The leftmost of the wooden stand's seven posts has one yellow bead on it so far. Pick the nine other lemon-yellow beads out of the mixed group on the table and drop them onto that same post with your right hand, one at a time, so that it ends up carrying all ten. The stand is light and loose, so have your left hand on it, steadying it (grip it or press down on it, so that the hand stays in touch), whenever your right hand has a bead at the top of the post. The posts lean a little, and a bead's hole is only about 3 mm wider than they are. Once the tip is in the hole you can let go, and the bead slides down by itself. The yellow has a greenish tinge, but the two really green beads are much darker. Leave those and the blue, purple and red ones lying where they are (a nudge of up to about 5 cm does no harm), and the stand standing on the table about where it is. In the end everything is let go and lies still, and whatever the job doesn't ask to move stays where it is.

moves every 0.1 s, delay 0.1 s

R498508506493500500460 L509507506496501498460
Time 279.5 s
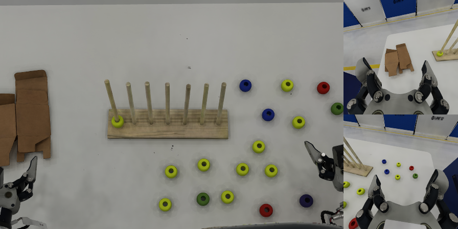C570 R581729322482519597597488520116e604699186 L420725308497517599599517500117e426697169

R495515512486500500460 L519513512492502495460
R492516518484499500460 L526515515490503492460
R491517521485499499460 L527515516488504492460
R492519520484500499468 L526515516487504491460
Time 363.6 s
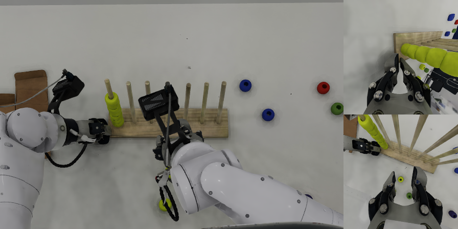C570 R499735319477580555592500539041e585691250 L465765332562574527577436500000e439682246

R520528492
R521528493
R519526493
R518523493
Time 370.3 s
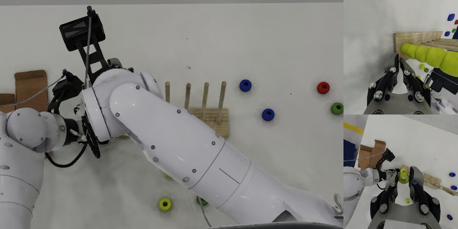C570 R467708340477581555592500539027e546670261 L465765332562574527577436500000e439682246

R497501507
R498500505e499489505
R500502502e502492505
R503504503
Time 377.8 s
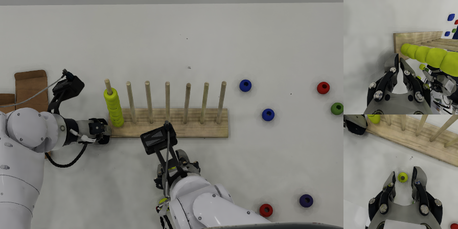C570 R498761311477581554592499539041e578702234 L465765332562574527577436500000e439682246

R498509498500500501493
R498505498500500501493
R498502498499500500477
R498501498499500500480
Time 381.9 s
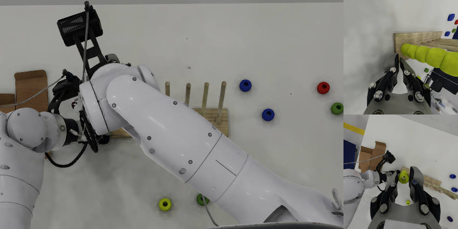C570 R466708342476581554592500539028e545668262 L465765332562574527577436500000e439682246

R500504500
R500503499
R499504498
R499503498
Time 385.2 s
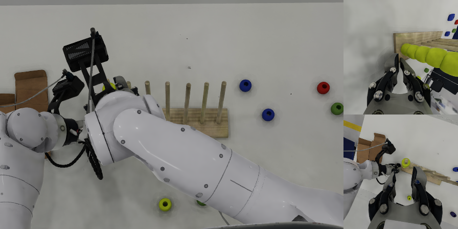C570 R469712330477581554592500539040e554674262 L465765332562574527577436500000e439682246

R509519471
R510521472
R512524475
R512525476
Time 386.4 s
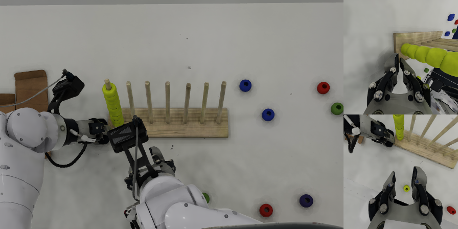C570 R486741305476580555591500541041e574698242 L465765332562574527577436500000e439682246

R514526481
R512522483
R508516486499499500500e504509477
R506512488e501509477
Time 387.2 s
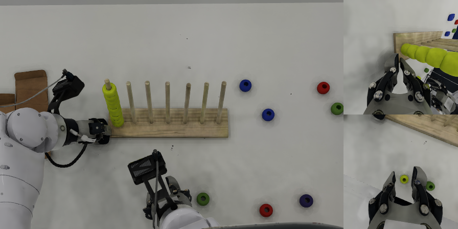C570 R493755295476581553591500541041e580705226 L465765332562574527577436500000e439682246

R502504496e498504487
R503505495e497505485
R501504495
R500504497
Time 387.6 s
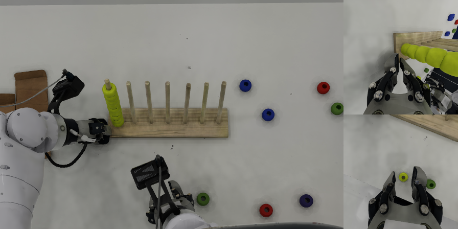C570 R495757292476581553591500541041e580706222 L465765332562574527577436500000e439682246

R500504498
R500503498
hold
Re497501495
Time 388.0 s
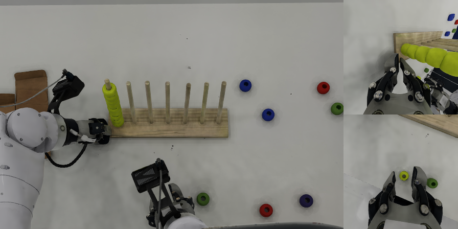C570 R495758292476581553591501541041e580706221 L465765332562574527577436500000e439682246

Re497501495
hold
hold
hold
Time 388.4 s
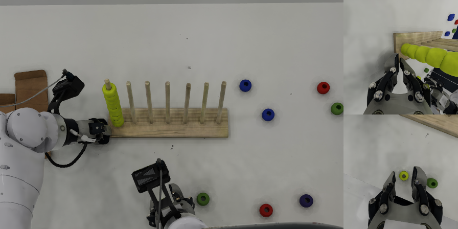C570 R495758292476581553591501541041e580707220 L465765332562574527577436500000e439682246

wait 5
R500507500
R500513500
R500516499
R500514499
R500509499500500500492
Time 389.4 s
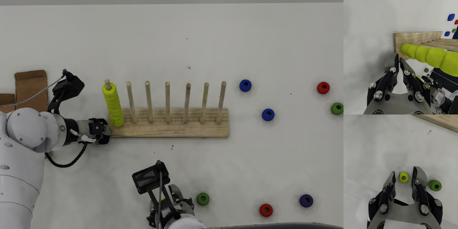C570 R495763292476581554591500541041e579707219 L465765332562574527577436500000e439682246

R500505500500500500492
R499502500500500500477
R500501500500500500481
R500500500500500500488
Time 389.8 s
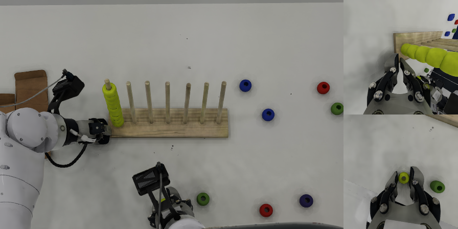C570 R495765292476581554591500541028e578707219 L465765332562574527577436500000e439682246

R500500500500500500489
R500500500500500500489
R498489505
R497478510
R490463523
R485457530e482494522
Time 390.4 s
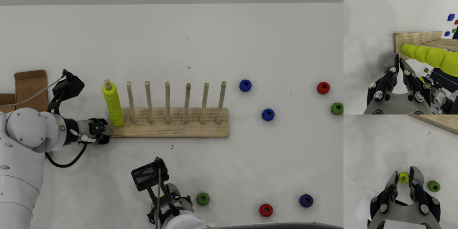C570 R494760294476582552591500541028e577706222 L465765332562574527577436500000e439682246

R479453535e475492526
R476455534
R474455535
R473456535501501501490
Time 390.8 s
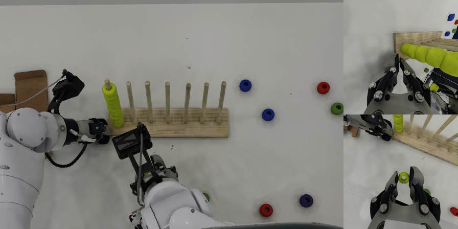C570 R485743306476582553591500541028e567702232 L465765332562574527577436500000e439682246

R471457533
R471457532
R472457533501501500490
R475457535
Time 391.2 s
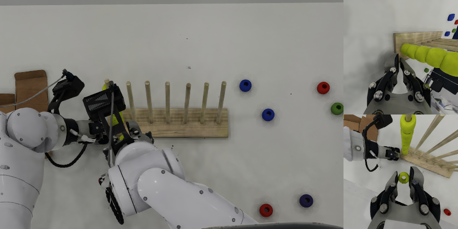C570 R474727318476581553592500540028e555693244 L465765332562574527577436500000e439682246

R486460537
R497462540e491462531
R502471535e497467527
R503477530
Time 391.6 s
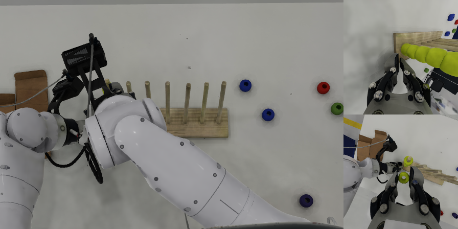C570 R468712332476581553592501540028e546680254 L465765332562574527577436500000e439682246

R501489514
R500495504
hold
hold
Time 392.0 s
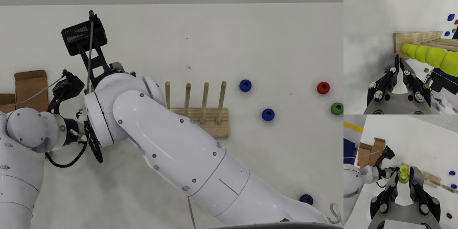C570 R468708338477581554592500539028e545674258 L465765332562574527577436500000e439682246

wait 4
R498500506
R497500511
R498498508
R497498506
R496500507e499488507
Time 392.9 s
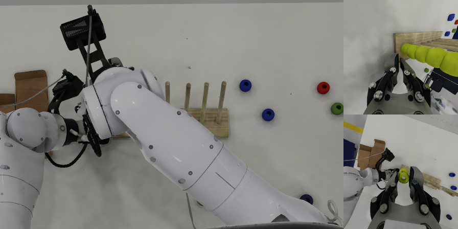C570 R468708340477581554592500539028e544672259 L465765332562574527577436500000e439682246

R498499506e502489507
R503500506
R502504503
R501504501
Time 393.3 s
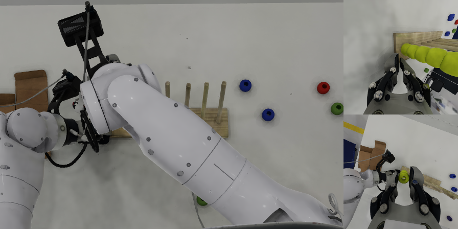C570 R467708342476581554592501540028e543669260 L465765332562574527577436500000e439682246

R500503500
R500503500
R500503500e504495504
R499503500e504495505
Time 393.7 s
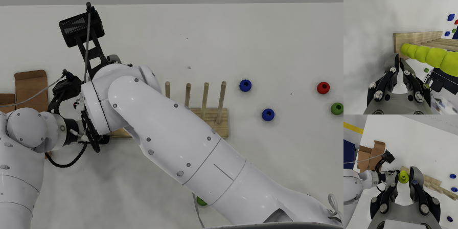C570 R466710342476581553592501540028e544669260 L465765332562574527577436500000e439682246

R503500504
R502501502
R502502502
R501503502
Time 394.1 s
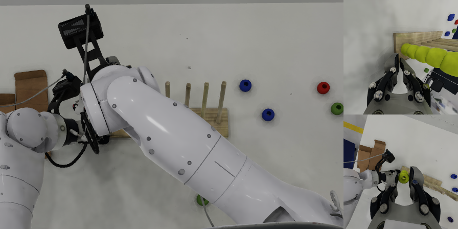C570 R466710342476581554592501540028e544668261 L465765332562574527577436500000e439682246

R501505501
R500503500
Re502497503
Re502496503
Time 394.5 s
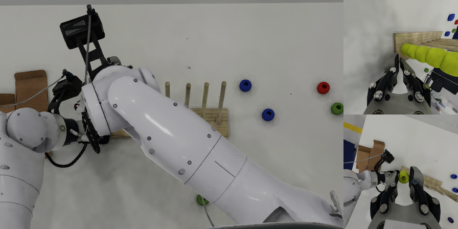C570 R466711342476581553592501539028e544668261 L465765332562574527577436500000e439682246

R502499502
R501500502
hold
hold
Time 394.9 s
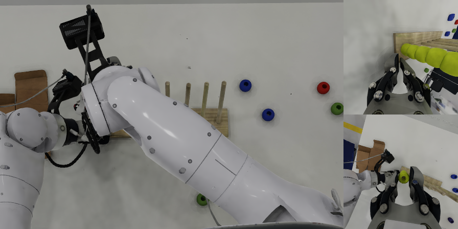C570 R467711342477581554592500539028e545668262 L465765332562574527577436500000e439682246

hold
hold
hold
hold
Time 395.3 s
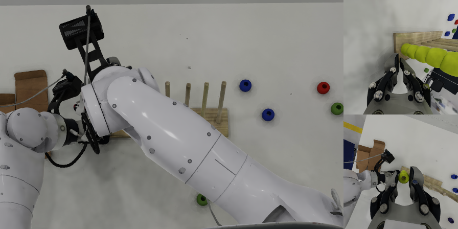C570 R466711342477581554592500540028e545668262 L465765332562574527577436500000e439682246

hold
R500500500500501500514
R500500500500501500506
hold
hold
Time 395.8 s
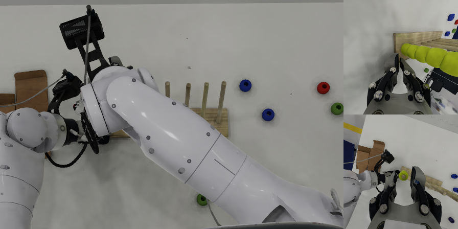C570 R466711342477581554592500539035e545668262 L465765332562574527577436500000e439682246

hold
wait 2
R503492499
R506485498
R515477498 L496494498
